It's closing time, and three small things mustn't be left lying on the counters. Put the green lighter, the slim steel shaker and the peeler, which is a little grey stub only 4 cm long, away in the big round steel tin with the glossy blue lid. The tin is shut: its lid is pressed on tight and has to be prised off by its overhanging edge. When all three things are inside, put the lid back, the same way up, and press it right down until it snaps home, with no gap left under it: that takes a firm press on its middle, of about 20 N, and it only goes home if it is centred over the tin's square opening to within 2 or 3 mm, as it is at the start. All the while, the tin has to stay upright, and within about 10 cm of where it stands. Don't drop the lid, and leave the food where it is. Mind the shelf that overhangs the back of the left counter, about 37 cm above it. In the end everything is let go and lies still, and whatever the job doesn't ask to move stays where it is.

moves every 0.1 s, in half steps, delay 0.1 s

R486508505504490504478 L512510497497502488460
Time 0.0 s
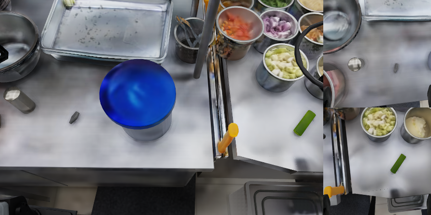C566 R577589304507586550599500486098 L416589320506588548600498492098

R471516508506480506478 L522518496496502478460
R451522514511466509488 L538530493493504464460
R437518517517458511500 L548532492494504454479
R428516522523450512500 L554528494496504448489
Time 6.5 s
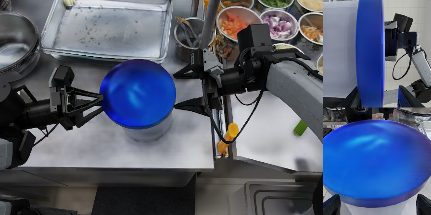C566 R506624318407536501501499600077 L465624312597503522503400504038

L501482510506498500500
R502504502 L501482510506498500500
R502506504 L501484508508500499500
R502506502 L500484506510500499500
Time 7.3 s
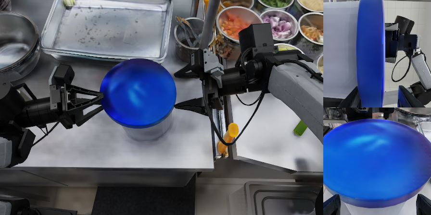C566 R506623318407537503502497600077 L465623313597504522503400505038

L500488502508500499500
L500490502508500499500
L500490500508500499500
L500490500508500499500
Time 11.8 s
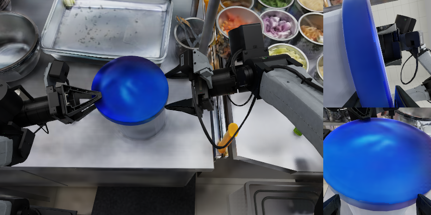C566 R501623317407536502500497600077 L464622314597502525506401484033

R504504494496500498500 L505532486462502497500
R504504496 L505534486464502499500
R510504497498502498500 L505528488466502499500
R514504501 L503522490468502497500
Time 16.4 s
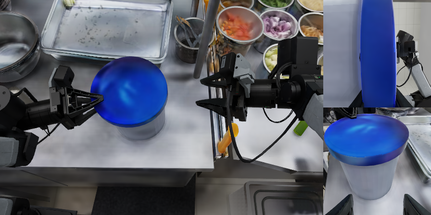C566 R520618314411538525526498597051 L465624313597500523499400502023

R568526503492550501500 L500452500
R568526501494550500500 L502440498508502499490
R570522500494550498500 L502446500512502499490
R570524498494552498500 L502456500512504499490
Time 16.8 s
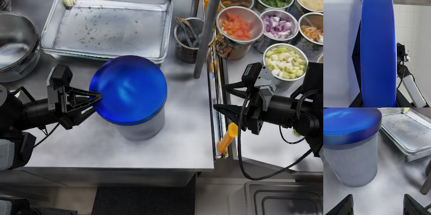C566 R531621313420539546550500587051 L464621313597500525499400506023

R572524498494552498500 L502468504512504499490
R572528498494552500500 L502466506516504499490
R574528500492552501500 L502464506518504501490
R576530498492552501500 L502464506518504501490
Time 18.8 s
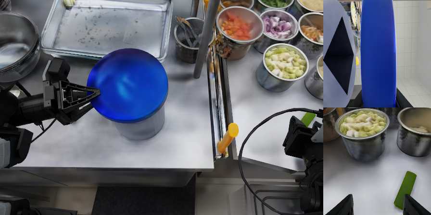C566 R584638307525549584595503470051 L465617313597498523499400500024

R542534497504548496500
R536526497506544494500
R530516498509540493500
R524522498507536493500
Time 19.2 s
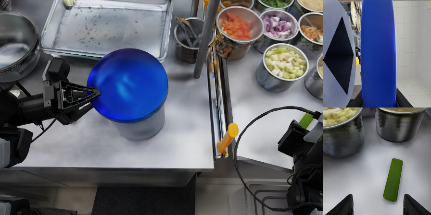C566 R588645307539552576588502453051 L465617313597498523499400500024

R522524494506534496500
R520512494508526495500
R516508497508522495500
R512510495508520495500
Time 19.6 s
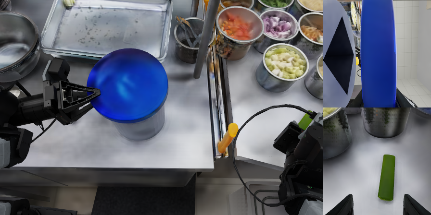C566 R590648307549551571581502442051 L465617313597498523499400500024

R508518495504518496500
R506520494502518496500
R507518493504518496500
R506512494504516496500
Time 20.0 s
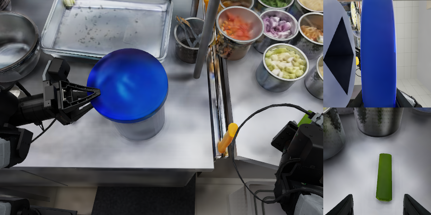C566 R590651307553551568578501438051 L465617313597498523499400500024

R507506493504512496500
R505502492504508496500
R506504494504506496500
R504504494502506496500
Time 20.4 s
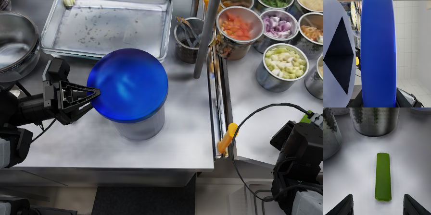C566 R591651307556550566576502435051 L465617313597498523499400500024

R503506492502504496500
R501506492
R500504496
hold
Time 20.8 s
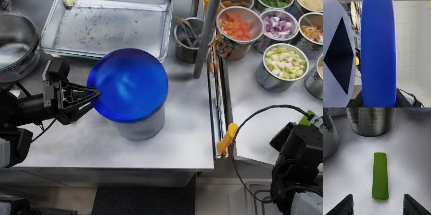C566 R591652306558549565575501433051 L465617313597498523499400500024

hold
hold
hold
hold
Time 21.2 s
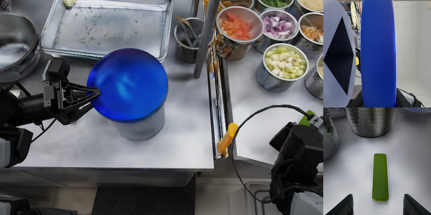C566 R591651306558548566574501433051 L465617313597498523498400500024

hold
R511520509 L478498506498488500490
R522538520498502500500 L455498512498476500490
R530550528 L431496516500462500490
R531542534 L417496517500454500490
R523502538516498497500 L443502511498468500490
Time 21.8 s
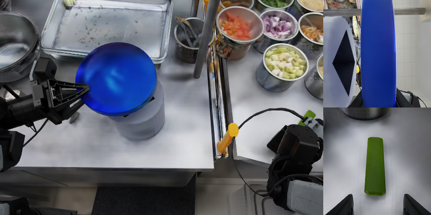C566 R594662306559554560573497432051 L458615315593498535498400499024

R515488541518496497500 L441502513498466500490
R509496531512494497500 L433506513496462500490
R508498525508496497500 L444506508496470500490
R508494519508496497500 L441504511498466500490
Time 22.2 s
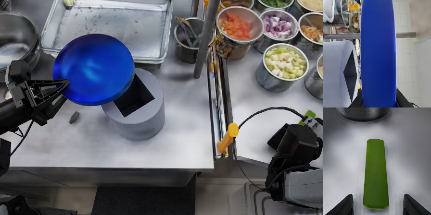C566 R595664309559551563573500431051 L447614317584498554498400499024

R505494512 L435506515498462500490
R505494510 L445508510498468500490
R505496508502496500492 L439504513500464500490
R503500508500496500492 L435504513498464500490
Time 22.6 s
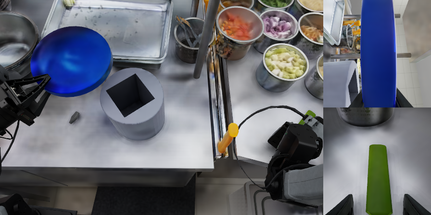C566 R596663311560549564573501432049 L438613320573498568498400499024

R502500506500498500484 L443506511498468500490
R500500506500498500484 L446502508500470502490
R500498506500498500484 L454504508500474502490
R500498504500500500484 L452504508500474502490
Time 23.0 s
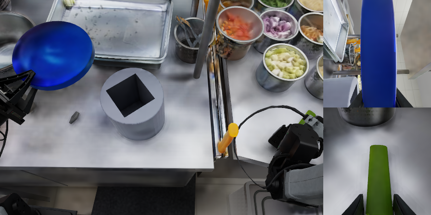C566 R596663311559549565574501432028 L429613322561498579498400499024

R500498502500500500484 L460504505500476502490
R500500500500500500485 L472504502500482502490
R500502498500500500492 L478502502502486504490
R500502498500500500492 L478504502502488504490
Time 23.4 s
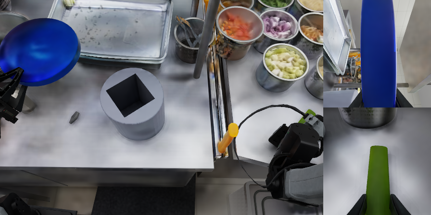C566 R596663312559548565574501433024 L423613323552498585497400500024

R500500498500500500492 L478504502502488504490
L478502502502488504490
L480502502502488504490
L480502502502488504490
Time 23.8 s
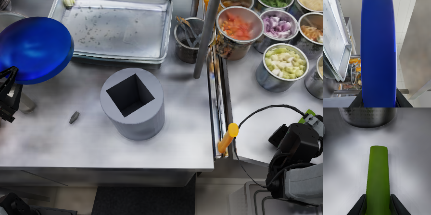C566 R596663312558549565574501433024 L420613324547498588497400500024

L486502499502490504490
L490502497502494504490
L496500496
L498500496
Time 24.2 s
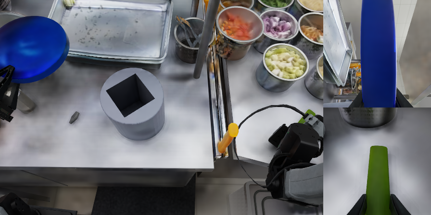C566 R596663312558549565574501433024 L418613325543498590497400500024

L500500496
L500500496
L500500496
L500500496
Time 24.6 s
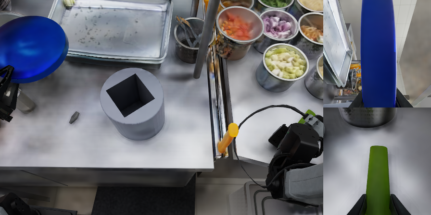C566 R596663312558549565574501433024 L418613324543498590498400499024

hold
hold
hold
hold
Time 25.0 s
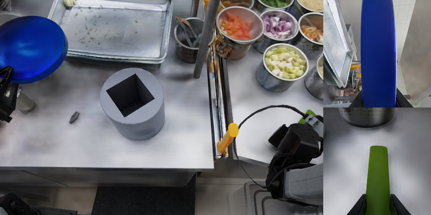C566 R596663311558549565574501433024 L418613324542498591499400499024

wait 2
R496466500498498500490
R490430499
R462402501492486501490
R434406499480476502490
R401438494462466505490
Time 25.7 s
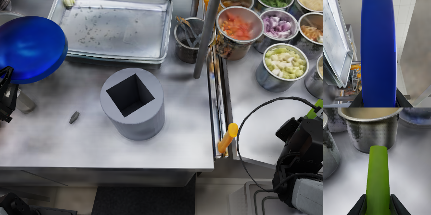C566 R594646313558541571576505435024 L418613324542498591499400499024

R384464483450460504490
R380478477444458502490
R384474473444458500490
R386464475450458498490
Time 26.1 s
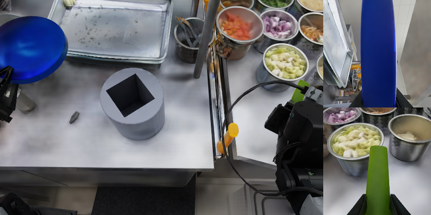C566 R576631316541548578589500454024 L418613324542498591499400499024

R384456477454456498490
R396464476460460497490
R408474477464466497490
R418486478464470497490
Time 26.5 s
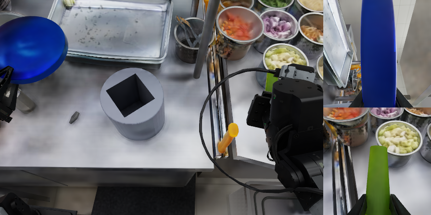C566 R557620316522559577597495476024 L418613324542498591499400499024

R444500480470480496490
R443494485476478498490
R435488487478476498490
R415478493478472498490
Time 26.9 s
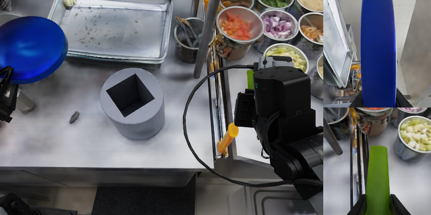C566 R547617315513568572599491490024 L418613324542498591499400499024

R435482495482478499490
R437488493482480499490
R433492489480478498490
R411486493480472498490
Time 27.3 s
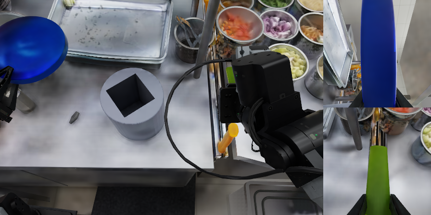C566 R536614315504572569600491503024 L418613324542498591499400499024

R433490493484478499490
R435496491484478497490
R431500489482476497490
R409496493480470498490
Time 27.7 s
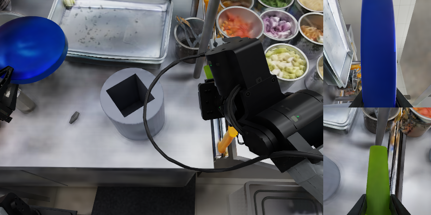C566 R525611316496576565598492516024 L418613324542498591499400499024

R429498494484476497490
R431504491484476497490
R427508488482474495490
R409506491480470496490
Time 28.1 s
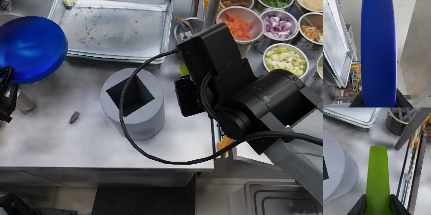C566 R513610316488580559596494528024 L418613324542498591499400499024

R427508492484476495490
R429510490484476495490
R431512487484476495490
R423510490484474497490
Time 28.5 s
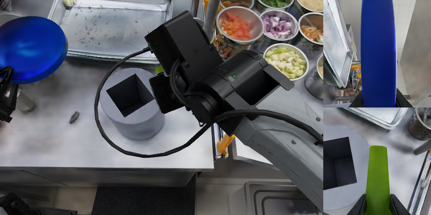C566 R501611317481583553592496540024 L418613324542498591499400499024

R431512487484476495490
R453514486486482495490
R461512485488484495490
R467510485490486495490
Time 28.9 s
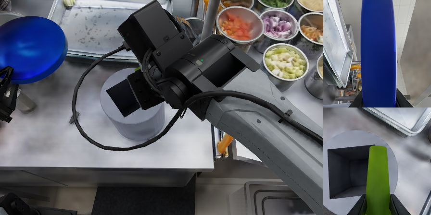C566 R491611317476585547587498549024 L418613324542498591499400499024

R465510487490488495490
R467510489490488495490
R473512488490490495490
R475512488490490495490
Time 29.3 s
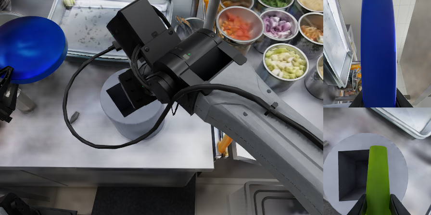C566 R487611317473586544585499553024 L418613324542498591498400499024

R475512486490490495490
R473512486492490495490
R479512486492490495490
R485512485492492495490
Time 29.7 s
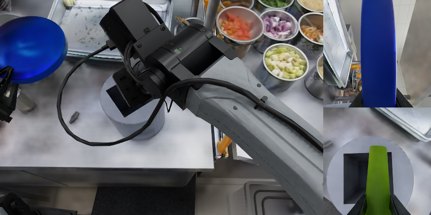C566 R484611317472586542583500555024 L418613324542498591498400499024

R491512487494494494490
R491512489494496494490
R493512489494496494490
R493512489494496494490
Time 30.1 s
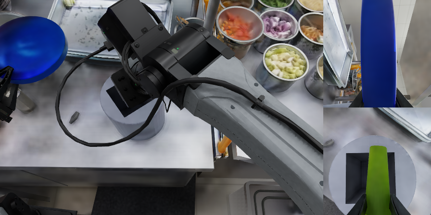C566 R484611317472587541583500556024 L418613324542498591498400499024

R493510491494496496490
R495506492
R500502496
hold
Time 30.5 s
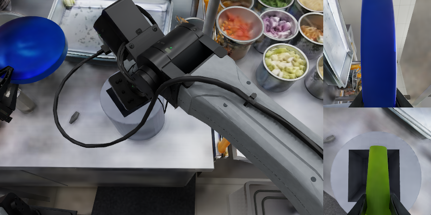C566 R483613316473588538582500558024 L418613324542498591498400499024

hold
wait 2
R498504498494502494490
R498510496487502489490
R498518494481502485490
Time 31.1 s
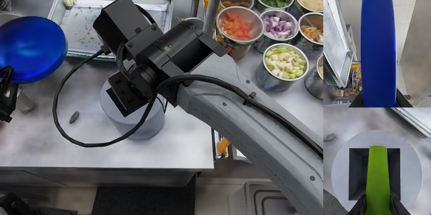C566 R482612316474589537581500558024 L418613324542498591498400499024

R503530488474502482490
R509538483472502478490
R511542481470502478490
R513556481470502478490
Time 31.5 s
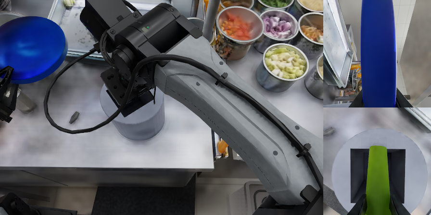C566 R480615317480594529581499559024 L418613324542498591498400499024

R513572483470502478490
R509582491470504478490
R502584502470504478490
R501582508474504482490
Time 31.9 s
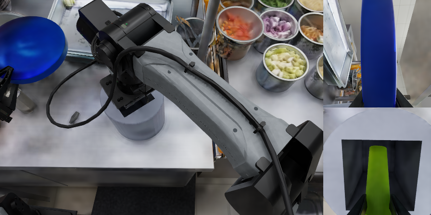C566 R480626316489598516580499559024 L418613324542498591498400499024

R504576506479504486490
R512558497483504489490
R510546501485504491490
R508540505487504491490
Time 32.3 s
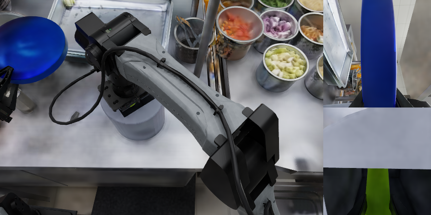C566 R477637317495600507580500560024 L418613324542498591498400499024

R509542507487504491490
R512540505487504491490
R512532505489504493490
R513524507491504493490
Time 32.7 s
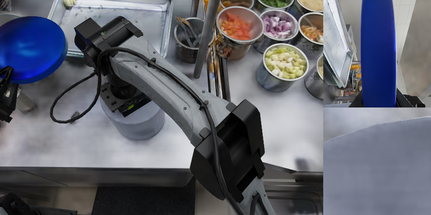C566 R476642318498600503580500560024 L418613324542498591498400499024

R513522507491504493490
R511524509491504493490
R509528509491502493490
R509526507494502494490
